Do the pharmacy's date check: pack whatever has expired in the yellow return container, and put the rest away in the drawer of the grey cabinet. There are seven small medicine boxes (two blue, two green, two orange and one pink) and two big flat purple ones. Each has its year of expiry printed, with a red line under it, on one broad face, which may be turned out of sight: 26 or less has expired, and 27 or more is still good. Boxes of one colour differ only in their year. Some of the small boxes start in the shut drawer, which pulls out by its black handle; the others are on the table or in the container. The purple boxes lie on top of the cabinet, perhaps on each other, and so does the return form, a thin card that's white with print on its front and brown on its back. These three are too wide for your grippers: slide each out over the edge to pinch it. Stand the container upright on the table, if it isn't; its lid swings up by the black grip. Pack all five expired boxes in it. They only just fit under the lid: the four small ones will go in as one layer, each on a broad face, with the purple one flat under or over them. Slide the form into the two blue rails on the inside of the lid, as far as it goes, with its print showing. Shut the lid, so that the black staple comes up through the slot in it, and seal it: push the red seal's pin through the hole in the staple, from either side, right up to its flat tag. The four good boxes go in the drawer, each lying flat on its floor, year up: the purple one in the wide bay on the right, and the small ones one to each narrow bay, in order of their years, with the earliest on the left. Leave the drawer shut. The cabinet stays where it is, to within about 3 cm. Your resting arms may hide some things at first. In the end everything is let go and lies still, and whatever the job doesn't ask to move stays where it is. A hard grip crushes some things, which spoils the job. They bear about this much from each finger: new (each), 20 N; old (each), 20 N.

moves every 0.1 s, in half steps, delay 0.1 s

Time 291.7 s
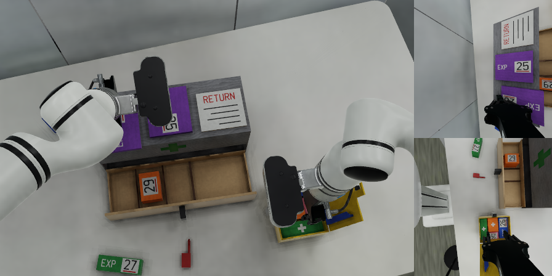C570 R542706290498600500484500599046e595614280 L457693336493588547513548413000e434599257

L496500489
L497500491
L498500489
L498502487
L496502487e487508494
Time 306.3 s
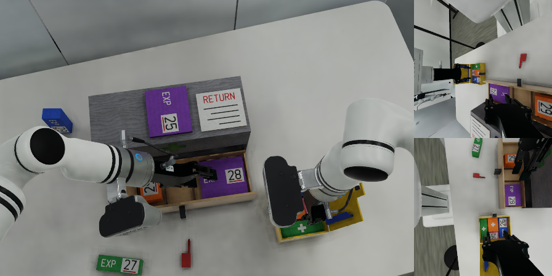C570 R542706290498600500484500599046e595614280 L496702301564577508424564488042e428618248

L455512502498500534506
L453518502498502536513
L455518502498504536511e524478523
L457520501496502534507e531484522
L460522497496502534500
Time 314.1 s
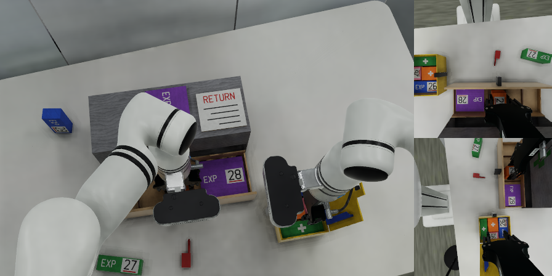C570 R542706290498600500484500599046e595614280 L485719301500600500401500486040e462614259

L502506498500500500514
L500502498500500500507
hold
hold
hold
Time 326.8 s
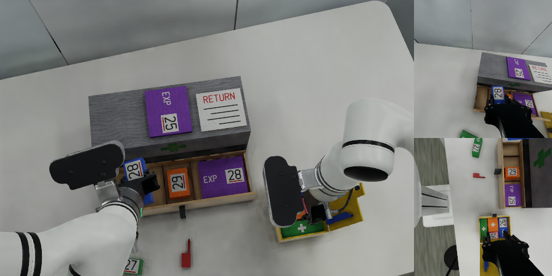C570 R542706290498600500484500599046e595614280 L468698301497587550596490524036e430591256

L508518503499506506500
L506514503499502504500
L505516507501504506500e499536496
L505516505499506506500e493542493
L502516500
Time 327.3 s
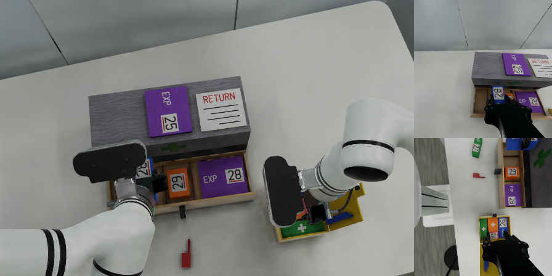C570 R542706290498600500484500599046e595614280 L470703303494586550599497517036e433599257

L502514502500500502500
L504512503499504504500
L504512503499504504500e494536489
L503510505499502504500e488544486
L500510498
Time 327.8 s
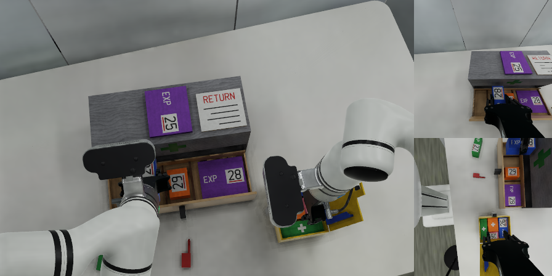C570 R542706290498600500484500599046e595614280 L471705304493586550599500514036e432605256

L500504498
hold
hold
L498514500
L498526500496500497500
L499534496
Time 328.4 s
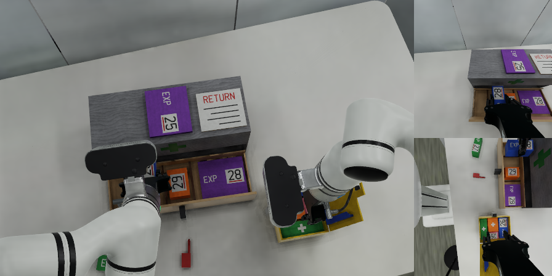C570 R542706290498600500484500599046e595614280 L471708304493587549599500514036e432609254

L498534498e496550479
L501534496e494558475
L501530496
L500522498
L502512498
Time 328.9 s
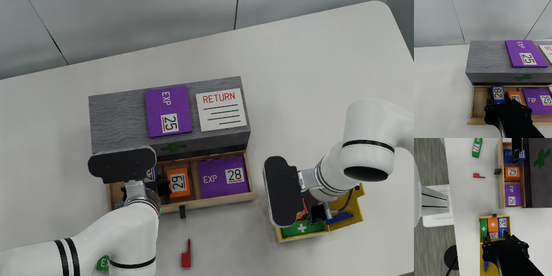C570 R542706290498600500484500599046e595614280 L470716304493587548599500514036e431618250

L501510496e499530484
L500512498e498534479
L499516496
L500514498
L502512500
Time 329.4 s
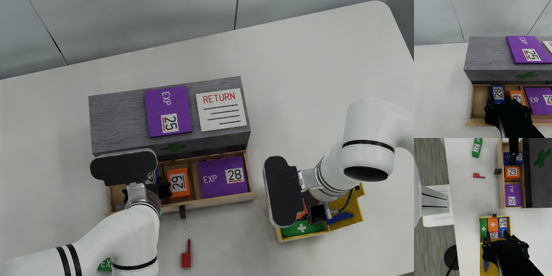C570 R542706290498600500484500599046e595614280 L470718303493587548599500514036e431623248

L500510498
L500506498500500502514e502518488
L500502498500500500506e500516490
L502502498
hold
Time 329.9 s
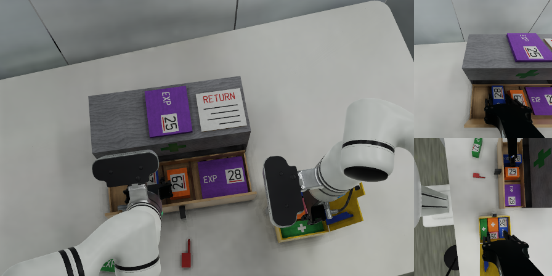C570 R542706290498600500484500599046e595614280 L470720303493587548599500514044e431625246

hold
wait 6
L500484490
L501468482
L499460482500496500500
L497456483498492500500
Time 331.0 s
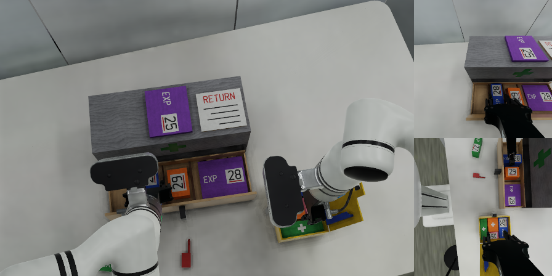C570 R542706290498600500484500599046e595614280 L471716301493588548599500515042e429623246

L493454483497484495500
L489454484495478493500
L484460487491472492500
L485462491490468490500
L483464493490466490500
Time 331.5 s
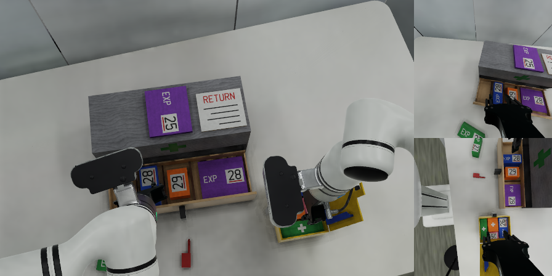C570 R542706290498600500484500599046e595614280 L468705296489591541594496534042e427619248

L481466493492466490500
L481466493492466490500
L481468491490466490500
L482476487490466490500
L483486481490466490500e488484500
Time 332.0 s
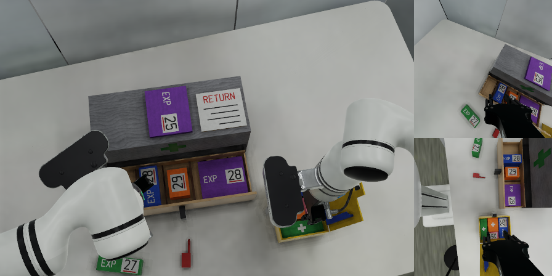C570 R542706290498600500484500599046e595614280 L463696293487596527576492565042e426615248

L485502471490466490500e487494494
L486512465492466490500
L488528451490466490500
L491536446490466488500
L494542442490466488500
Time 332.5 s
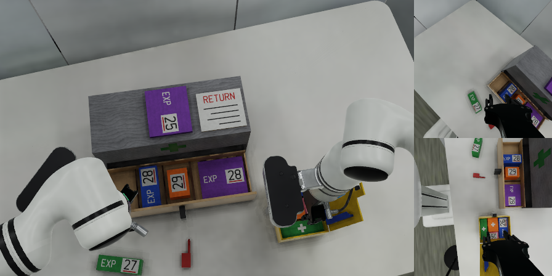C570 R542706290498600500484500599046e595614280 L460700284489598516553492585042e423616246

L494544444490466488500
L498526467493482493500
L499522471495484495500
L500526467495480493500
L496526463493480493500e488510478
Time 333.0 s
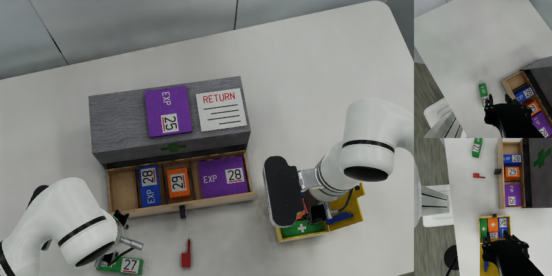C570 R542706290498600500484500599046e595614280 L458708274494600507531495595042e420623239

L498514479497488495500e492502490
L496512485496492497500
L499514484496490497500
L497514481496490497500
L499512484498492498500
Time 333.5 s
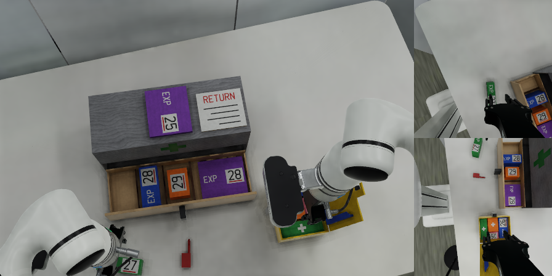C570 R542706290498600500484500599046e595614280 L458713268498600502519498598042e417625235

L500510488498492498500
L500508490498494498500
L500508490498494498500
L500508490498494498500
L499506492498494498500
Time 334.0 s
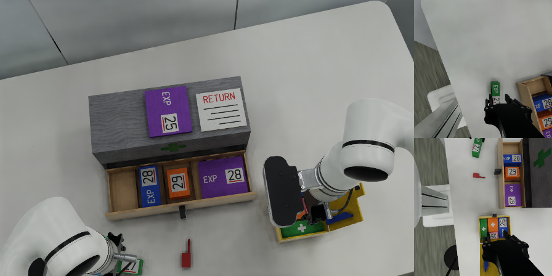C570 R542706290498600500484500599046e595614280 L457715265499600500513500599042e416626232

L499504496
hold
hold
hold
L500512502
L500520502
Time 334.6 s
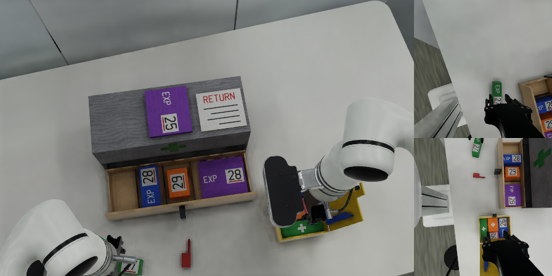C570 R542706290498600500484500599046e595614280 L457716264500600500511500599042e416627232

L502522500
L502516500
L500512498
L500512498
L500514498
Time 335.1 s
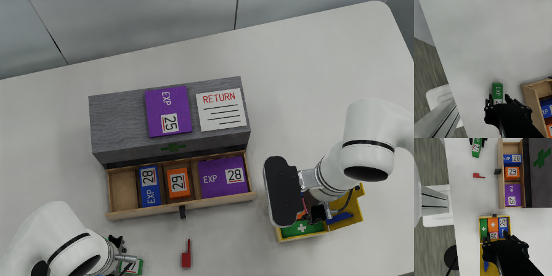C570 R542706290498600500484500599046e595614280 L457720265500600500511500599042e417629231

L500514498
L500512498
L500510500
L502506500500502500494
L500502498500502500494
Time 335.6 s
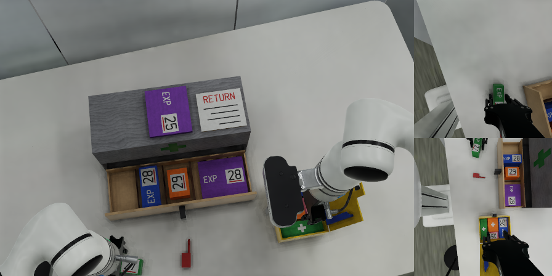C570 R542706290498600500484500599046e595614280 L457722265500600500511500599041e418630231

L500500498500500500488
L500500498500500500488
L500500500500500500489
L500500500500500500494
L500500500500500500495
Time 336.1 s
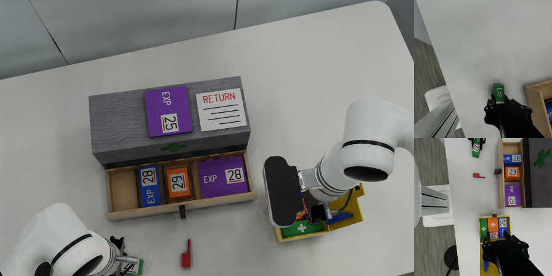C570 R542706290498600500484500599046e595614280 L457723265500600500511500599028e418629231

L500500500500500500495
L500500500500500500505
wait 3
L502478500500506500500
L502456502500512500500
L502450511500520500500
L502456513500528502500
L506458513502534500500
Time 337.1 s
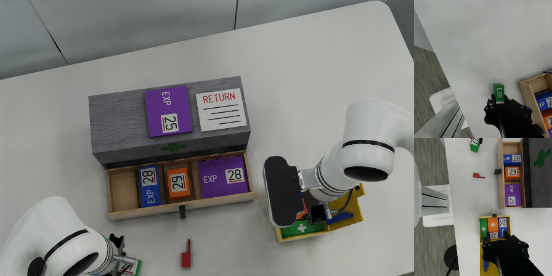C570 R542706290498600500484500599046e595614280 L458715265500600499523501597028e416626233

L506460513502538500500
L504460513500538500500
L507460516500536500500
L505464519500536500500
L504468521500538498500
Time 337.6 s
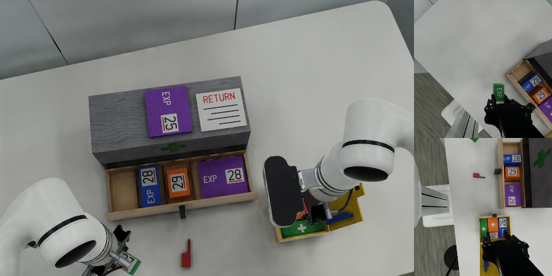C570 R542706290498600500484500599046e595614280 L459705268500600499555501583028e416618239

L501478531502536500500
L501486539502536500500e510470524
L502496547500536500500e516476527
L497504554500536500500
L500510559500536498500
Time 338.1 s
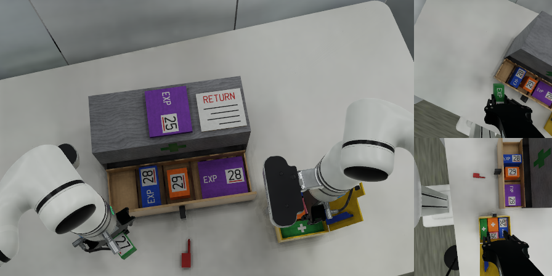C570 R542706290498600500484500599046e595614280 L458702277499600500581501559028e419612244

L500514561500536498500
L501512555500534500500
L502510545500528500500
L504508537500522498500
L504504521500510500500
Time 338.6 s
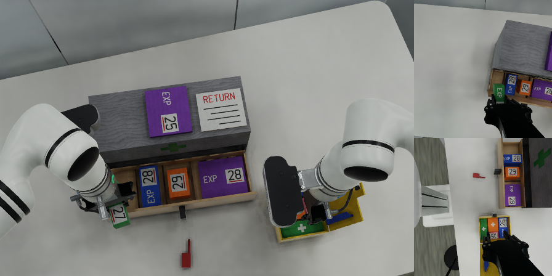C570 R542706290498600500484500599046e595614280 L457705291500600500595501531028e426612250

L505504517500508500500
L503504519500512500500
L501504518500510500500
L504504515500510498500
L504502513500508498500
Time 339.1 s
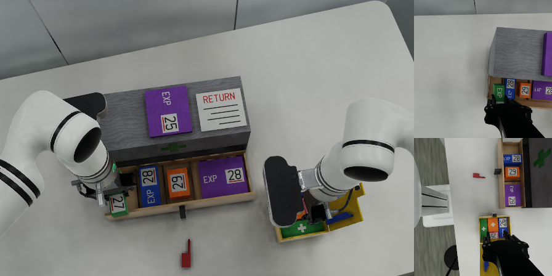C570 R542706290498600500484500599046e595614280 L457706296499600500598501521028e430612252

L504502513500506500500
L504502515500506500500
L504502513500508498500
L505500509
L505498505
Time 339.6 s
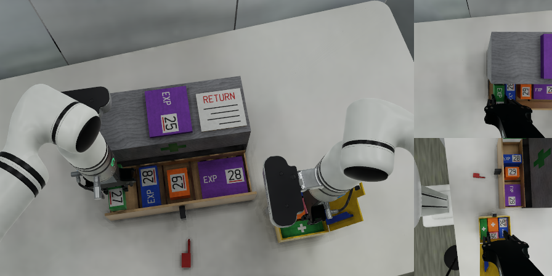C570 R542706290498600500484500599046e595614280 L456707299499600500599501515028e432612254

L506498503
L506500503
L506500503
L504498503
hold
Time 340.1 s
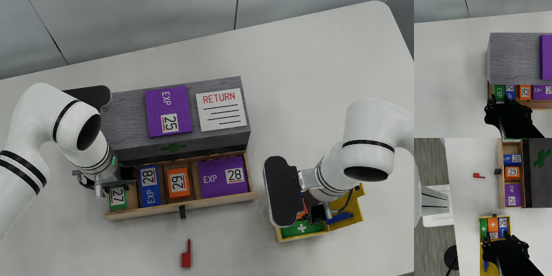C570 R542706290498600500484500599046e595614280 L457707299500600500599500515028e433612254

hold
hold
L500512502
L502526502
L502532500
L499534496
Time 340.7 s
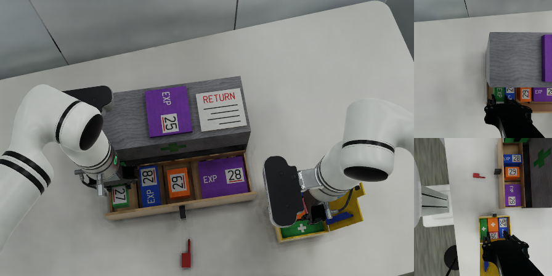C570 R542706290498600500484500599046e595614280 L457710300500600500599500515028e434613254

L497532495
L499528496
L498524498
L498514498
L498512498
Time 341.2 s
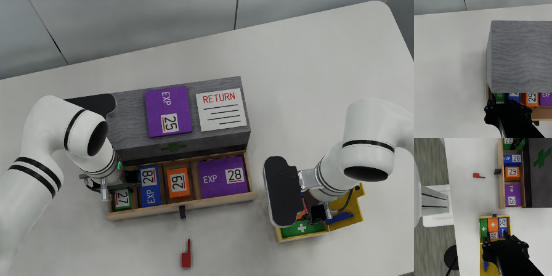C570 R542706290498600500484500599046e595614280 L457716300500600500599500515028e437617254

L498514498
L498514498
L498514498
L498514498
L499512496
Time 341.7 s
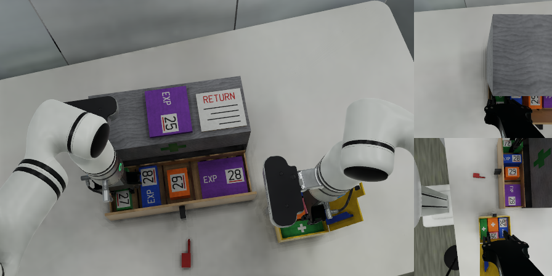C570 R542706290498600500484500599046e595614280 L457719300500600500599500515028e438618254

L496508497500500502514
L496504497500500502506
hold
hold
hold
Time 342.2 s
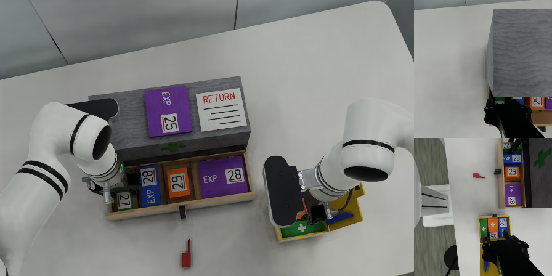C570 R542706290498600500484500599046e595614280 L457720300500600500599500515034e438618254

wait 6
L500482500
L500464498
L502450488
L510442479502500498500
L514440464504502501493
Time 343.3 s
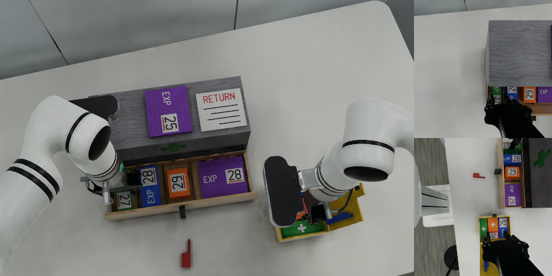C570 R542706290498600500484500599046e595614280 L459713297500600500599500515034e434615253

L518440452506500501493
L529454450510502502490
L531468453511500504493
L532478455510502502500
L537484460512502502494
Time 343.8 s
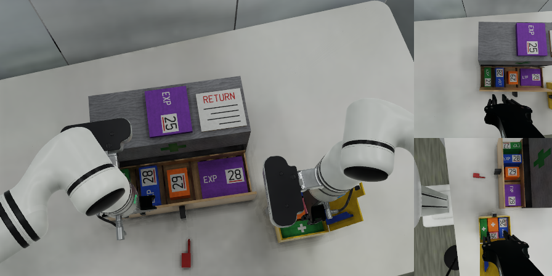C570 R542706290498600500484500599046e595614280 L467701285499600508599500515022e425611250

L544490459516500503495
L550492460516504503500
L552506469518504503494
L559520476520502503494
L546516484514504502500
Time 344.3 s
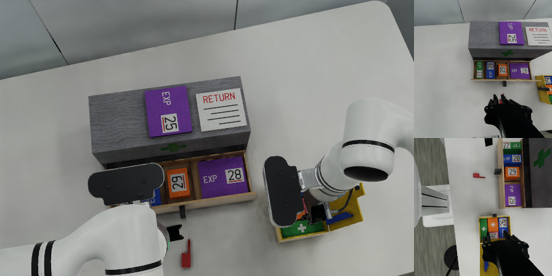C570 R542706290498600500484500599046e595614280 L479700276496597522599500516014e429614251

L537528496512504502488
L532544506512502502488
L529536499506502501500
L515530507
L505532515504500501500
